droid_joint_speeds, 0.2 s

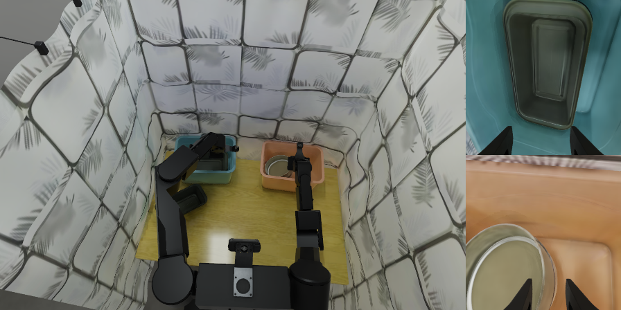R joints -40 14 8 -74 -16 -4 69, 631 -275 189, 68 0 -73, -1 -100 0, 25. L joints 90 -13 -104 45 60 -46 -62, 638 133 226, 30 18 -94, -95 -4 -31, 42. Camera -133 39 1378, 55 0 -83, 3 -100 2

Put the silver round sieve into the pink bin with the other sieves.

[0.26, 0.06, -0.11, -0.76, 0.02, -0.07, -0.12, 0.75, 0.00, 0.00, 0.00, 0.00, 0.00, 0.00, 0.00, 0.57]
